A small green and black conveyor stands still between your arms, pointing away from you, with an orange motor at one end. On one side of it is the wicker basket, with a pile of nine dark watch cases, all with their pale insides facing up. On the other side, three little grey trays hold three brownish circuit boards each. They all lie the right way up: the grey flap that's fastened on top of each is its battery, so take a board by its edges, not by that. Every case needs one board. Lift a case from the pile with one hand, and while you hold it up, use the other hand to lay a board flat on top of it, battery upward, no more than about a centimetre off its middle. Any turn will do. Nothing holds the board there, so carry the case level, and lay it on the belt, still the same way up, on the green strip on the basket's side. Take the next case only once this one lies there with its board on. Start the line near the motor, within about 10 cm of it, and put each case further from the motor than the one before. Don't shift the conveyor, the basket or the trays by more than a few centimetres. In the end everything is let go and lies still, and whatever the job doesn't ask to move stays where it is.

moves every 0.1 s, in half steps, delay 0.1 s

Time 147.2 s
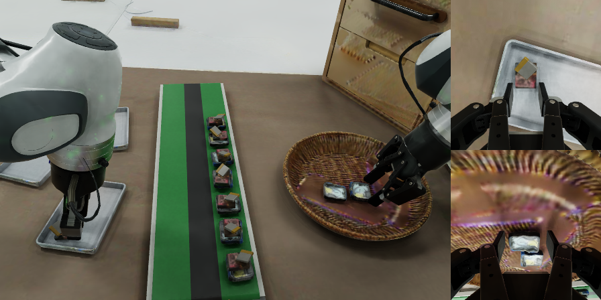C541 R577627363458590507482499402056e592498263 L443629340475597495485501599034e409499257

R499508507 L491506497
R499508507 L491506497
R499508507 L491506497
R497508506 L491504497
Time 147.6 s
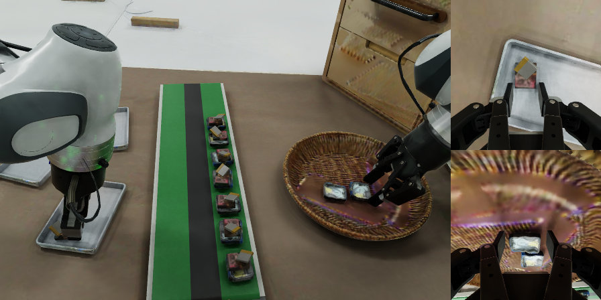C541 R577628363458591508482500402056e592498264 L443630340476597496485501599034e409499257

R499506504 L491502497
R501504501 L496498499
L497496497
R504498501 L498496496
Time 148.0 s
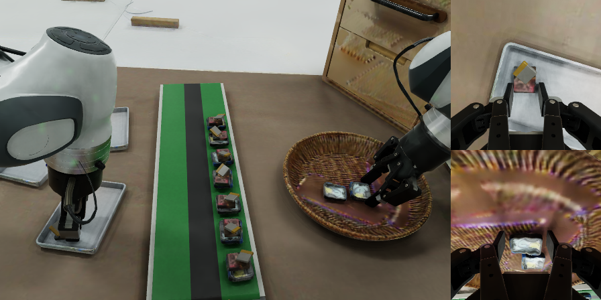C541 R576629363459591508482500402056e592498264 L442630340476597496485500599034e409499257

L500496497
L500496497
L501496499
hold
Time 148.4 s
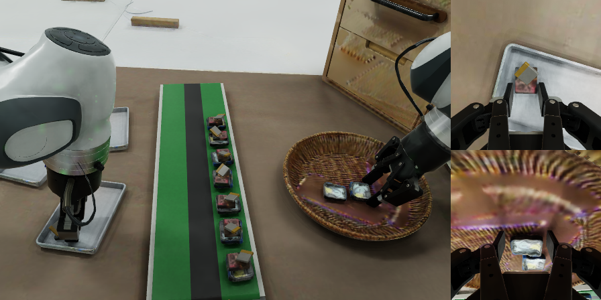C541 R577629364459591508482500402056e592498264 L442630340476597497485500599034e408499256

hold
hold
hold
hold
R500498500500502500460 L500500500500500500466
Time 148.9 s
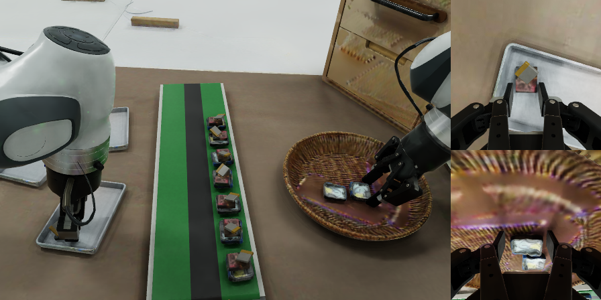C541 R577629364459591508482500402056e592498264 L442630340476597497485500599034e408499256

R499498499500502500460 L500500500500500500466
R499500499500502500460 L500500500500500500466
R499500499500502500460 L500500500500500500475
R499500499500502500460 L500500500500500500475
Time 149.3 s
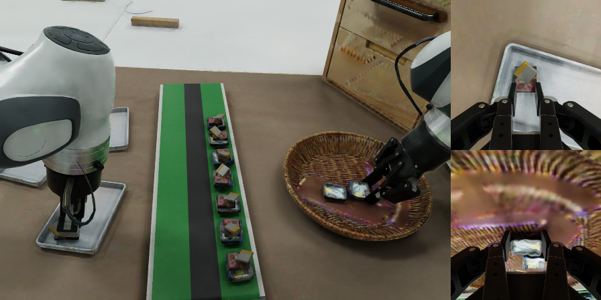C541 R577629364459591508482500402042e592498264 L442630340476597497485500599025e408499256

R499500499499500499460 L500500500500500500475
hold
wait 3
R501484499 L500488500
R501470499 L500474500
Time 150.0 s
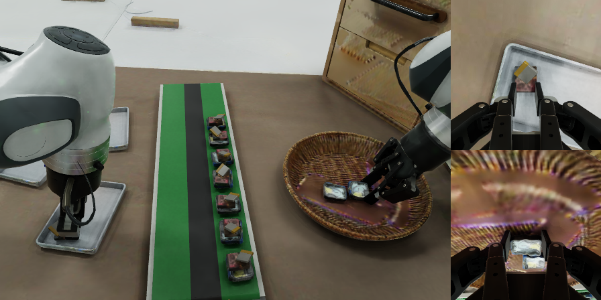C541 R576629364459591508481500402042e592498264 L442630340476597497485500599025e408499255

R500440500500496500490 L500456500500510500490
R494416497499492501490 L499442499499520501490
R482402502499486501490 L497432497497536503490
R472398506497482500490 L497428497496546502490
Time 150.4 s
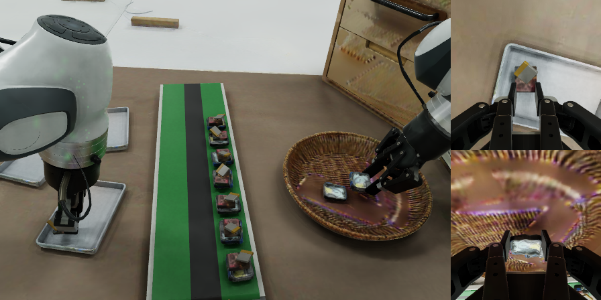C541 R575620365459591508484501401042e591498260 L442624340476597500491498600025e405498252

R452416515497478500490 L499428499496552502490
R437436523496478499490 L499430499496556502490
R447464518494482500490 L501448496496542502490
R440482523494482500490 L506452497496544502490
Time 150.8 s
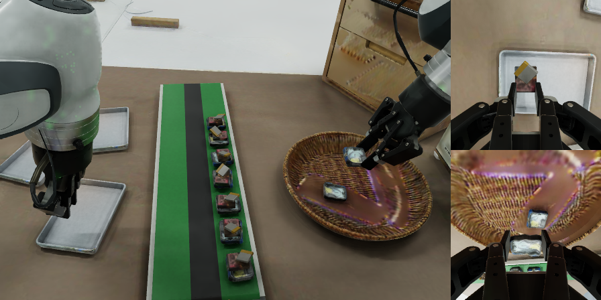C541 R567607368459591505493503400042e590497257 L442614341477597506514497599025e401498245

R434496531494480500490 L508454500494548503490
R448504528493484502490 L507464498494540503490
R437508534493482502490 L510462504494542503490
R433508539493480502490 L514456511494546503490
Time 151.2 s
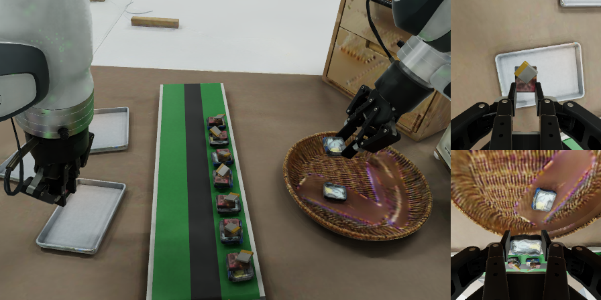C541 R559606372458591503500503400042e589498260 L443609342478597511532497595025e398498242

R444508533494484500490 L513464510493538502490
R437508537494482500490 L517462519493542502490
R432508540494480500490 L521464528493546502490
R446506531494484500490 L518472525494538503490
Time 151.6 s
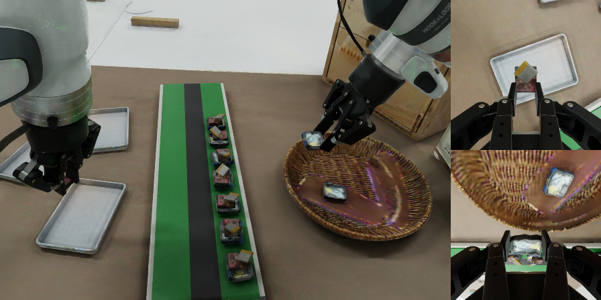C541 R550606376459591500507503400042e589499266 L444605344479597514548497588025e396499240

R439508536493484502490 L522474532496542502490
R433508539492482500490 L528478537496546502490
R447508533493484499490 L526482533494540500490
R437510537493482499490 L531488543496542502490
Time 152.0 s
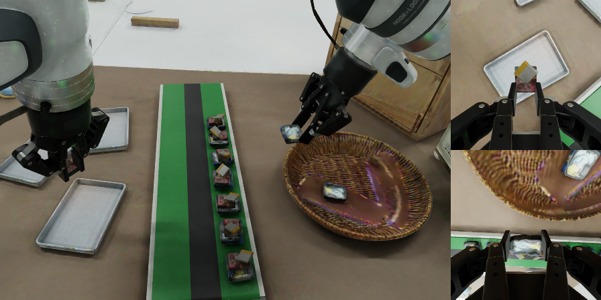C541 R541606380459591497515503401042e588501273 L446601347481597517564498577025e396499241

R432512540494480500490 L535492550496548502490
R446510534494484500490 L534498546497540500490
R437512537494482500490 L535502550496542502490
R433512541493482499490 L538504556496546502490
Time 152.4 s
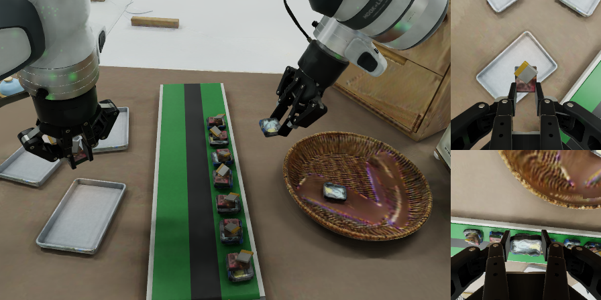C541 R531605385459591494522503403042e587504280 L449599352485597521577498564025e396499242

R446512534493484499490 L534504549496538502490
R439512538493482499490 L537504551496542502490
R433514541493480499490 L541504556496546499490
R446514534493484499490 L538504547496538499490
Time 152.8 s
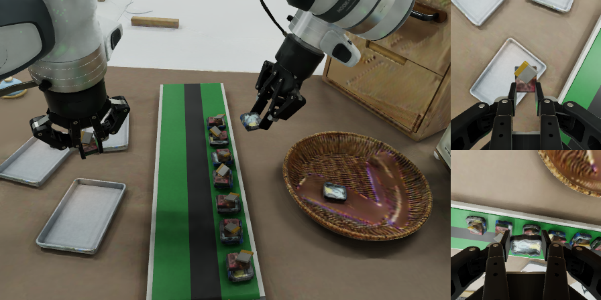C541 R521605390460591490531503405042e585508289 L452598358488596524589499545025e398498246

R439516538493484499490 L539506548494540497490
R433516541493482499490 L545506551493546499490
R447516535493484499490 L541506544494538497490
R437516540493484499490 L542506548494540497490
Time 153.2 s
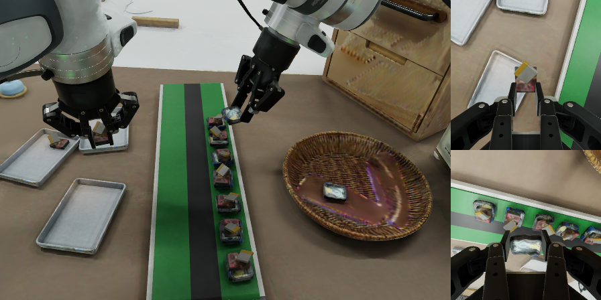C541 R511605395461591486538503407042e582513296 L455598363492596526596500528025e400498249

R432518543494482497490 L544506553494546497490
R446518537494484497490 L539506546494538497490
R439520538494482497490 L541508550496540499490
R436522541494480497490 L545508554496546499490
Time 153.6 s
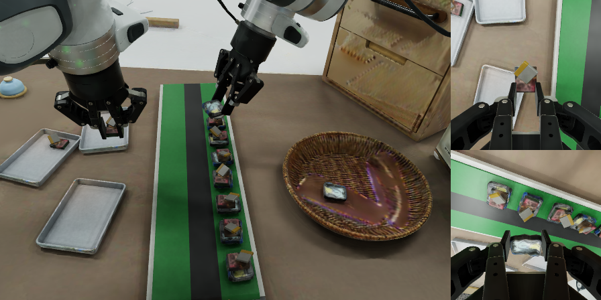C541 R502604399462591483545502410042e579521304 L459598368497596526600500510025e403498253

R443522540496480499490 L550506561496554499490
R450522535496482499490 L551506568496556499490
R471524525494488497490 L551506571497558500490
R486524517494492497490 L553508572497558500490
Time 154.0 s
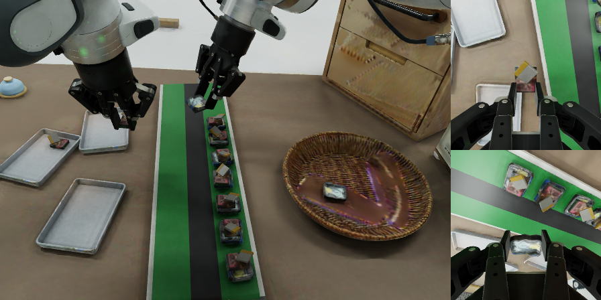C541 R494604403463591480551502414042e575528310 L463597375504597525599500484025e407499258

R497522509496494496490 L554508571497558500490
R502520504496496496490 L554508571497560500490
R503520500496496496490 L554508571497560500490
R503520497496496496490 L554508571497560500490
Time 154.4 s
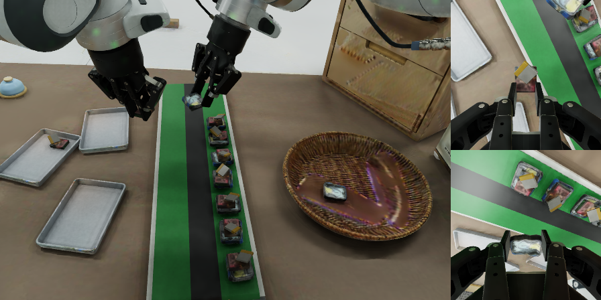C541 R494605405463591479552502415042e573532312 L469597383511597523590500457025e413500264

R501520499 L553510567496560502490
R501516499 L551510562496556502490
R501508501 L539510548496542502490
L538512541496538502490
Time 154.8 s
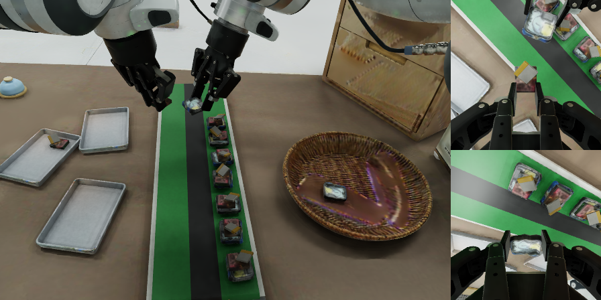C541 R493607404464591477553500415042e573534313 L474597390516596521576501436025e418503270

R503496500 L536512534494536500490
R503496500 L538510530494534500490
R504498498 L536510529494530500490
R503500497 L530512523493524499490
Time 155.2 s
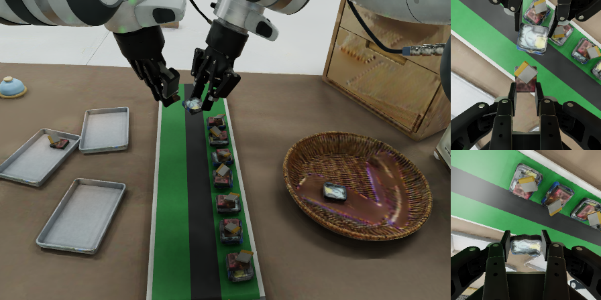C541 R494607405464591477553500415042e572534314 L477597394518597519567502425025e422504274

R503500497 L530512520493522499490
L530514518494522497490
R501498496 L532512519494524497490
R501498496 L532514516494522497490
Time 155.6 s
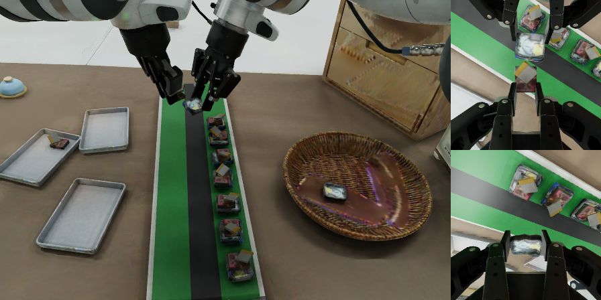C541 R494607405465591477553500415042e572534314 L480597396519597517560503420025e424506276

R501498496 L526512513494518497490
R503498497 L523512511494512497490
R503498497 L519512507494510497490
L518512504494508497490
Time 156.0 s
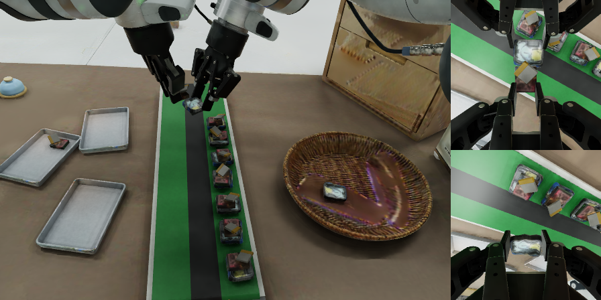C541 R494607405465591477553500415042e572534314 L481597397519597517557503418025e425507278

R501500496 L517512502494508497490
R501500496 L517512502493508496490
L514510505494506497490
L509508505
